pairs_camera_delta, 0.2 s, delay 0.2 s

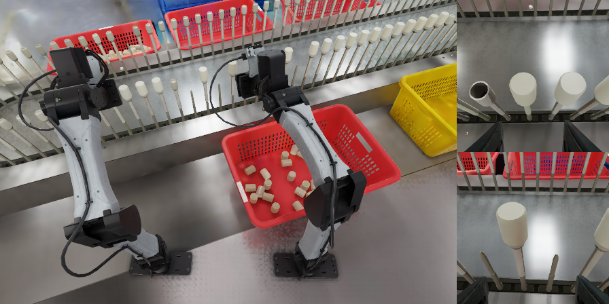R 57 -238 763, -32 -49 81, 93 -32 18, 62. L -342 -159 674, -24 -28 93, 95 -27 16, 44. Camera 874, -2 -54 -84

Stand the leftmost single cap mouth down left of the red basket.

R: position x=-9 y=-13 z=-6 rotation rx=+2.4 ry=-0.6 rz=+0.6 grip=-1 | L: position x=-1 y=-2 z=+0 rotation rx=+0.4 ry=+0.5 rz=+0.0
